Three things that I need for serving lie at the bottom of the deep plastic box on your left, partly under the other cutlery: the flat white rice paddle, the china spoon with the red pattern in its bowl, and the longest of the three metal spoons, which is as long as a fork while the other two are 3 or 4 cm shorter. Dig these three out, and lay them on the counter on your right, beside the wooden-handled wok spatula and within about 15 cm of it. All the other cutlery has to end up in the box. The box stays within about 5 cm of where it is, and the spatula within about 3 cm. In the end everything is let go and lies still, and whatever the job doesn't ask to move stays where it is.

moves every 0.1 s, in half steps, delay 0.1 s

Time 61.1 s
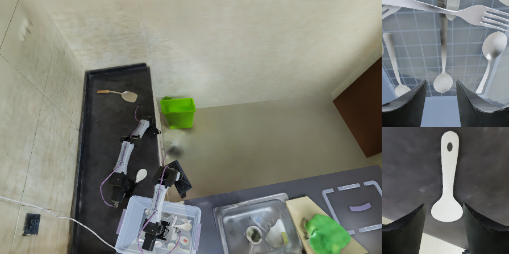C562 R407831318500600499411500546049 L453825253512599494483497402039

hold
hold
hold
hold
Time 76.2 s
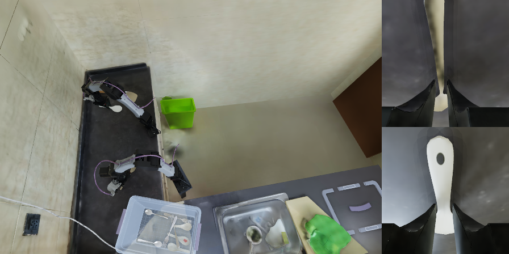C562 R332843476502600499517500598021 L393838332496600491408499540014

L506510499
L506508499
L504506498
L504504498
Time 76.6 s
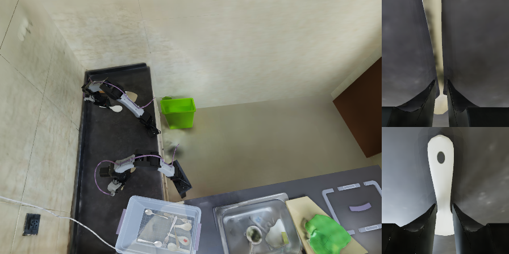C562 R332843476502600499517500599021 L394839332496600491408500540014

L504504498
L504504498
L504504498
L504504498
L504498498
R498496499 L504494498
R498494499500500500518 L502492497498500499518
R497492501500500500518 L501490498498500499518
R497462501500500500515 L500454496497502501515
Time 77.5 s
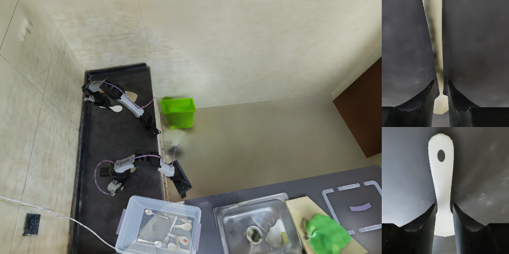C562 R332844476502600499516501599029 L394839332497600491408500540023

R494430501 L499416497
R485404505503500507500 L496380488494506513500
R479390508504500512500 L485354479490512527500
R489390488504496512500 L495338471485518531500
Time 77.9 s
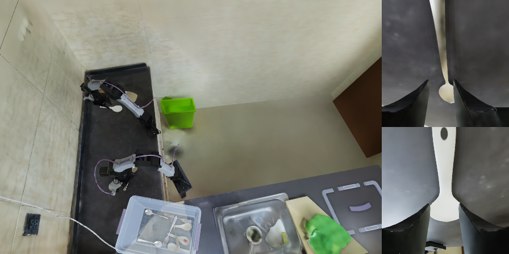C562 R334837475508600497516502599037 L399832332505599490410509542031

R497390470505490515500 L503338464483522532500
R506408452507486516500 L507354462483520527500
R509426437507480516500 L511368464484520525500
R521450428505480510500 L509384466485516524500
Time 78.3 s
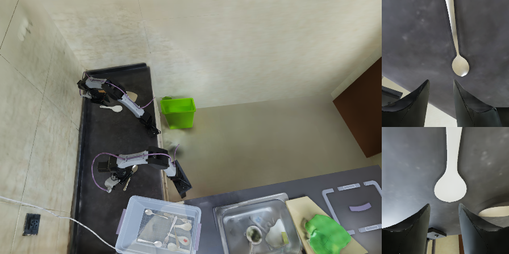C562 R336825471506600498513502599037 L402813328495598483415505552031

R527470430503480507500 L514386462486516522500
R529476431503480507500 L516384458485516521500
R528472433502482508500 L518386459484516523500
R524470430503482511500 L522386457484516523500
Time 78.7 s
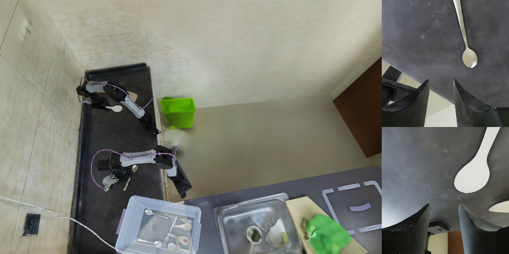C562 R340824459507600498502502600037 L406800324490597478420505559031

R525470429503482511500 L527386453483518520500
R526472431502482508500 L527390453483518520500
R527474430502484508500 L531394451482520517506
R529478431501484510500 L537396448481520516506
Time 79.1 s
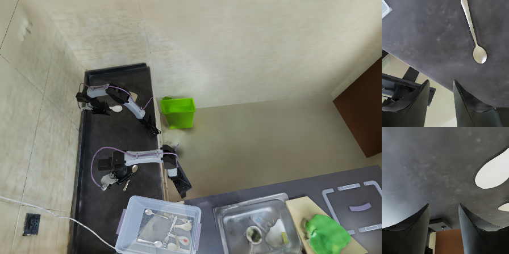C562 R345822448506600499490502599037 L410788319485595473425507566032

R529478431501486510500 L538400446481520516500
R529476431501486510500 L542402444480522513500
R528478428499486509500 L544402440480522513500
R529480431499488509500 L545408443481522512500
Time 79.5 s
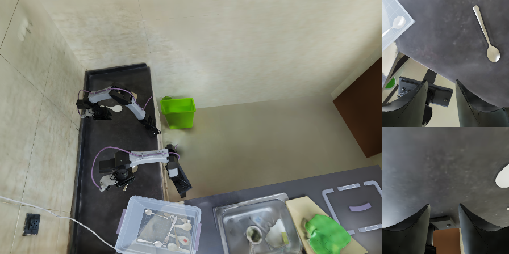C562 R350822437506600500478501598037 L414778310481593468432511573036

R529482431499488509500 L549412441479524511505
R530482429499488509500 L554414439479526508505
R529482431499488509500 L552418443479526508500
R531482432499488509505 L555426445480528506500
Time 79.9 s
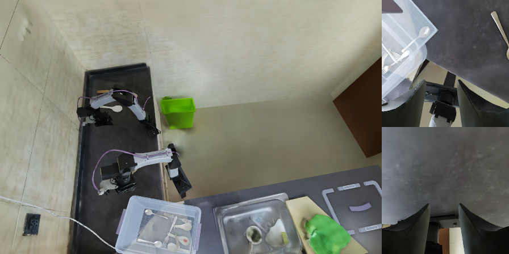C562 R355821424506600501467501594037 L421768298478589461440519578041

R532482430499488509505 L558432444482530503500
R531482432497490508500 L561438448483532501500
R531484432497490508500 L559448450484534499506
R533484431497490508500 L561456451485534498506
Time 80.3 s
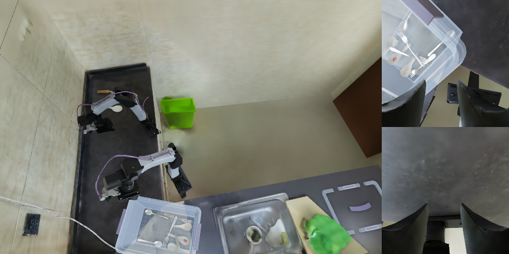C562 R359821415505600502458501591042 L428763288478588457449527581042

R534484434497488508500 L557460453487534499500
R532482433496488507500 L555468454487534499500
R533482431496488507500 L553476453488536497500
R532482433496490507500 L551484456489534495500
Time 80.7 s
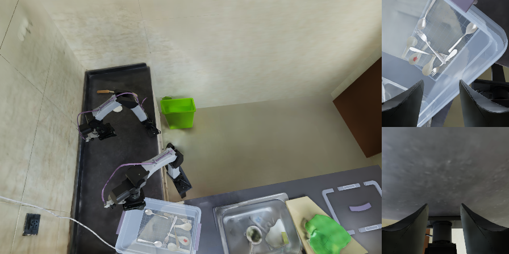C562 R364821404505600503449500586042 L438763277481588457461533586046

R531482432496490507500 L550500461491534492505
R527482430496490507500 L548510461495534490505
R524482428496490507500 L547512466495530490500
R522484427495490504500 L545514465494530491500
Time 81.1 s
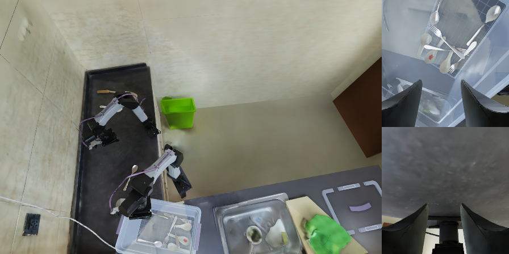C562 R369820393504600503441500580042 L448767268484590459475536590051

R522486427495490504500 L547522463496528491500
R521486428495490504500 L544520466496528491500
R524486428495488504500 L543524465495528492500
R524488428495488504500 L544530464497526493500
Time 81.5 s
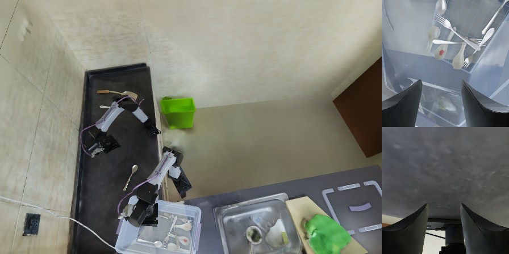C562 R373821383503600503433500575042 L456774261489591461488538592051

R524490430495490504500 L542532467500524493500
R525490433497490505500 L542534467499524494505
R524490430495490504500 L540538466499524494505
R522490434495490504500 L540536470500522496500
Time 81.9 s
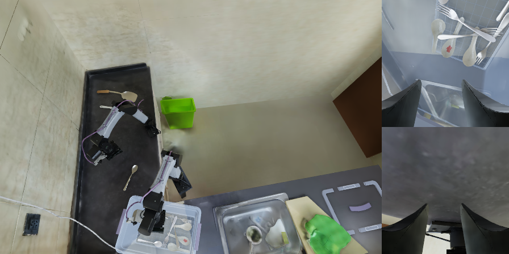C562 R378822372502600503427499568042 L465783254492593464499536593054

R523492437498490503500 L537538471499522497500
R524494435498490503500 L540540470499520497500
R523496437497490505500 L539540472498520499500
R524498439497490505500 L537542474500518500500
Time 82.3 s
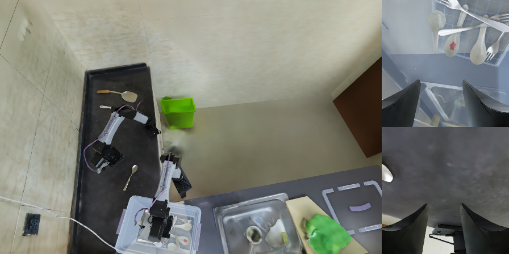C562 R382823362502600504422499562042 L473793249496594467509533594055

R522498438497488505500 L537544474500518500500
R521496440497490505500 L536542476499518502500
R520498442497490505500 L537544474499518502500
R520500442497490505500 L539544472499518502500
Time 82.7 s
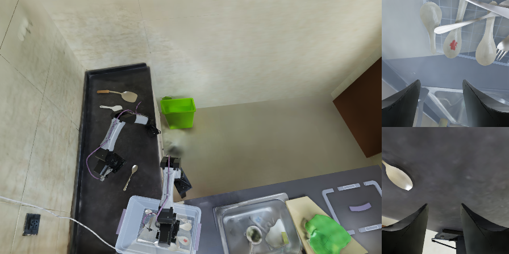C562 R386826352502600504416499555042 L482805244498595470518530594055

R519500443497490505500 L536544473499516502500
R520502444499488506500 L532546475499516502500
R519500446499490506500 L528540477499514502500
R517498450499490506500 L524534480498512503500
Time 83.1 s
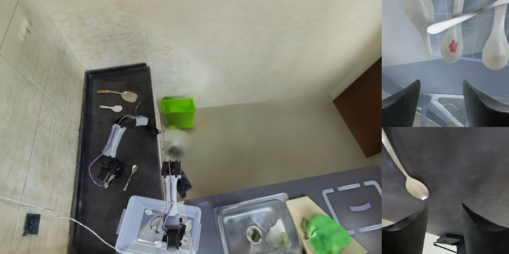C562 R389829345501600505413499550042 L488815241499596473524527593055

R513496461497492505500 L518522483497510505500
R511494464497494505500 L507516488496506507500
R508492468497494505500 L501512491493504507500
R508492468497494505500 L498508492493502507500
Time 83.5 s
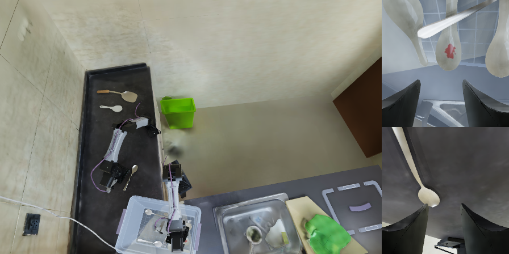C562 R391831340501600505411498546042 L491822239500597475529524592055

R511492471497494505500 L497506493495500508500
R509492475497494505500 L498502492495500508500
R508492476497494505500 L500502493495500508500
R506492475497494505500 L500500493494500510500
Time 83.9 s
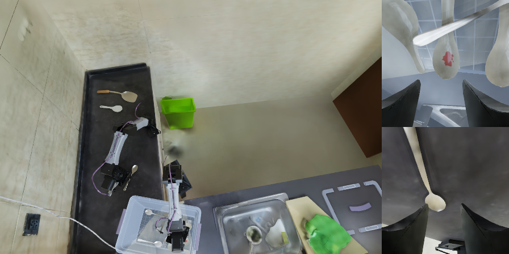C562 R393832336500600505410498543042 L491825239500597475530524592055

R506490475497494505500 L500502493494498510500
R504490482497494505500 L498496492492498509500
R503488488497496505500 L495490492495498508500
R501486491 L497486493495498508500
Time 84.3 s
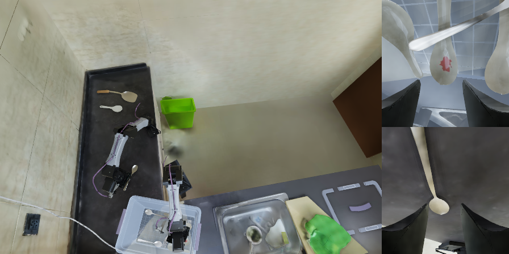C562 R394832334500600505409498542042 L492828239499597475530524592055

R501486491 L496484491493498507500
R501486491 L496482491493500507500
R501486491 L496482491493500507500
R503488492 L498482492493498507500
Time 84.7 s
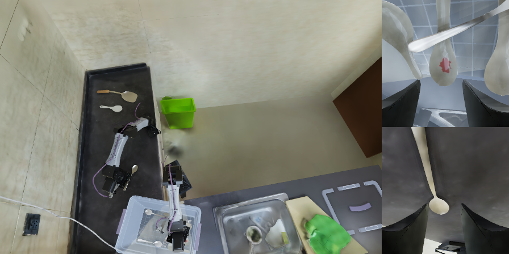C562 R394832334499600505409497541042 L492828240499597475530524592055

R500492496 L498482492494498506500
R499494497 L499482490493500503500
L501482491494500501500
L501482491
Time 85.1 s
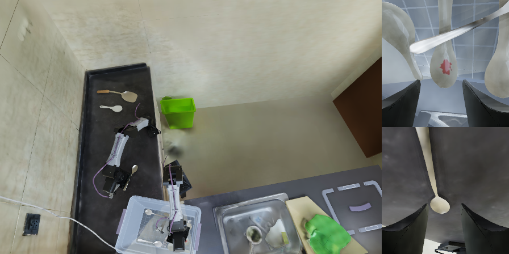C562 R394831333498600504409496541042 L491828239496597475529525592055

L503482492
L501486494
L501492498
hold
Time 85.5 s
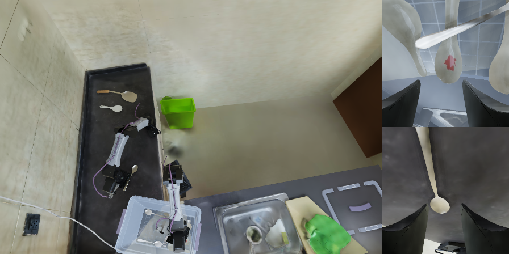C562 R394831333498600504409496541042 L491826238496596472529528592055

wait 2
R517502499501494498500
R533504499501488498500
R533504499501488498500
R522504502501492498500
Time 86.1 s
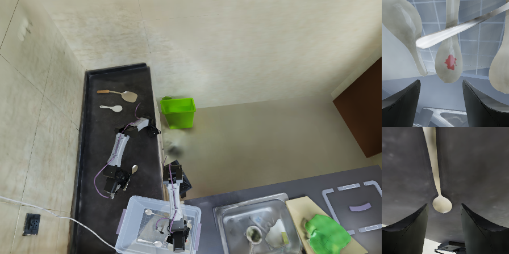C562 R396831332498600504408496538042 L491826238496596472529528592055

R507504507
R501504510
R501504510 L501514498503502499506
R501504510 L502528497506504499506
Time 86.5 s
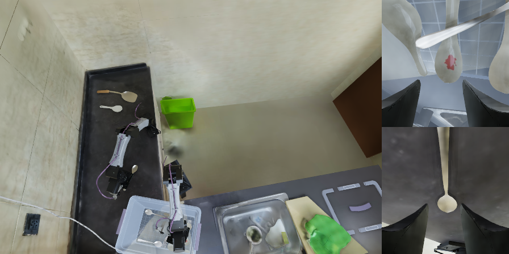C562 R398831332498600504407496536042 L491826238496596472529528592056

R502524515504500498500 L502542501510502499500
R504540517504500498500 L501558506516502501500
R504546519 L500566507518502502500
R504544517 L500564507518502502500
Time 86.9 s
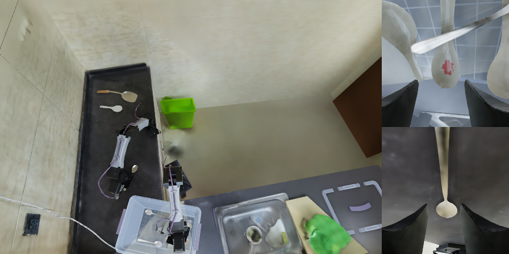C562 R399837334498600507407496535042 L491830239495597476530524592061

R504534512 L500550507513502501500
R503522507 L501540503509500501500
R502516504 L501528503507500500500
R502516504 L502524501
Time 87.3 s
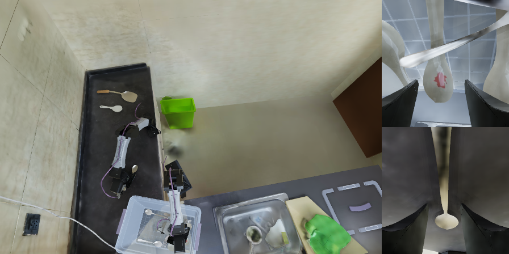C562 R399841335498600506406496535042 L491834240495598481530520593061

R502512501 L500522500504500500500
R500510496498500499500 L502520501
R500510496498500499460 L501522503504502500460
R500510496498500499460 L501522503504502500460
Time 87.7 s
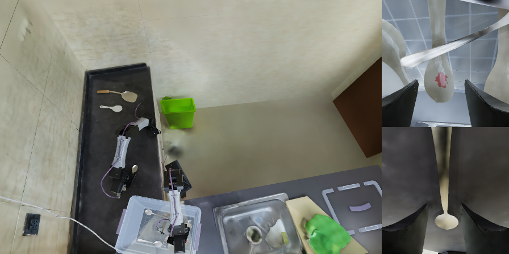C562 R399841335498600506406496535032 L491834240495598480530520593053

R502510501501502498479 L501522503504500500460
R501510503503502499482 L501522503504500500463
R502508501501502498482 L501522503504500500462
R502508501501502498482 L500522504504500500462
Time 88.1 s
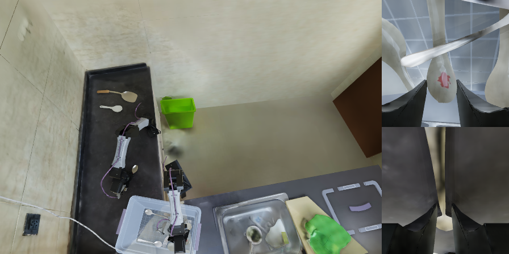C562 R399842335498600505406497535019 L491834239495598480530521593037

R502496501 L501498506502500485464
R502482501 L503476511501500472485
R501468498 L507462511499498460485
R500456493 L508448510494498454485
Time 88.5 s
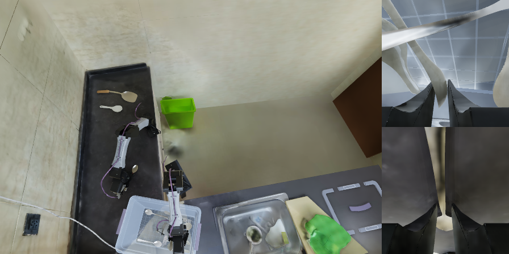C562 R399841335499600506406496535019 L492834238501598480532519593016

R497448482493500500490 L514438508491496450490
R498446480492500502490 L518430509489494446490
R499444483492500502490 L521430508487494445490
R497440482492500502490 L521426508487494445490
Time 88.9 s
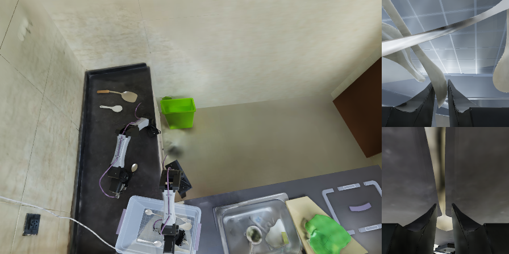C562 R399836336499600508406496535019 L491830238522595478538512592015

R496438483492500502490 L522424509485494444490
R494438482490502501490 L521422508484494446490
R496440483490502501490 L521422508483494444490
R498440485492500502490 L518422509483496444490
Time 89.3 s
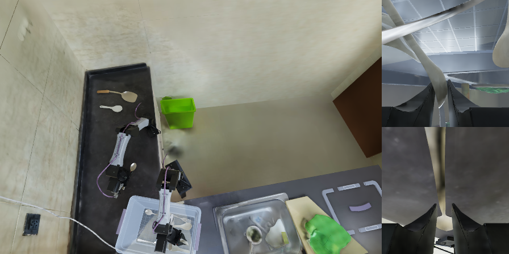C562 R399829335499600507406496535019 L492824238544586475541505591015

R498440485492500502490 L517422511484496443490
R498444485492500502490 L515422510484496443490
R497464486493502500490 L514436508484496457490
R497482489 L514452508487496471490
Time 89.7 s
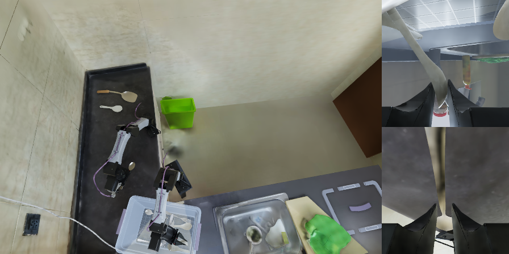C562 R399821333498600504406497535019 L493817238563572471542499591015

R499492494 L511466509490496482490
R500494496 L506470506491496488490
R500494496 L503474507492498490490
R500494496 L501476506493498493490
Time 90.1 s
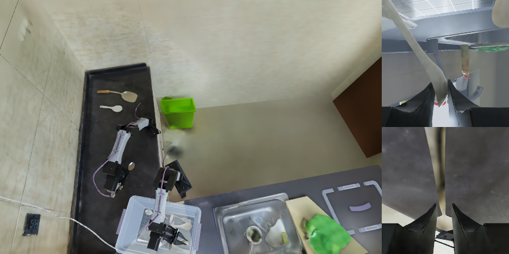C562 R398820333498600503406497535019 L494815238568567471541498591015

R500494496 L501480506494498494490
R500496496 L500482504493498496490
L501486503
L501490503
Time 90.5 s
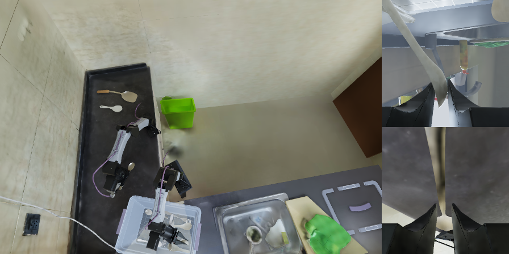C562 R398819332498600502406497535019 L494813238570564470540499592015

L500496500
L500500500
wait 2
R489498526500506500490 L495472504501502506490
R479498553500514500490 L491442506501502510490
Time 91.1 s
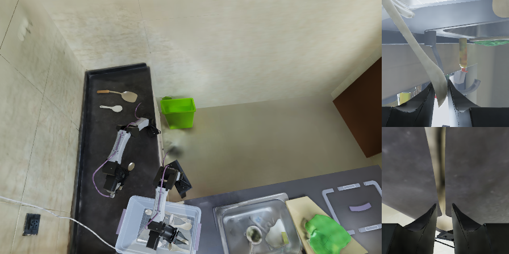C562 R398819332498600503407497535019 L494812239571564470540499592015

R472494572500518500490 L487424502498502515490
R466474578494522501490 L474420493490502527490
R465466579492524502490 L465430499489504536490
R472470572492520502490 L463448503493504538490
